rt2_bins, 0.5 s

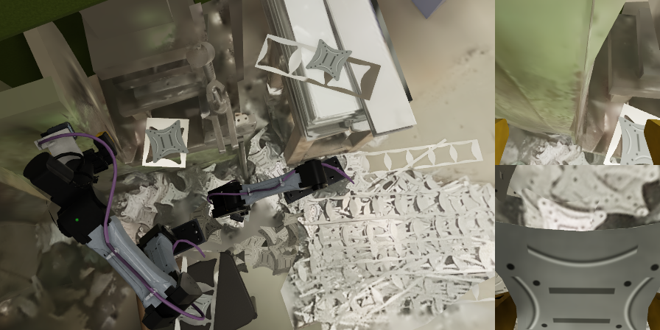R 58 -5 235, 9 3 -100, 76 -65 5, 84. L 279 293 1013, 83 -1 -55, -2 -100 0, 93. Camera -72 17 1759, 19 -8 -98, -41 -91 0

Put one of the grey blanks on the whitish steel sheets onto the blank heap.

0 128 128 128 127 128 128 75 128 128 128 128 128 128 0
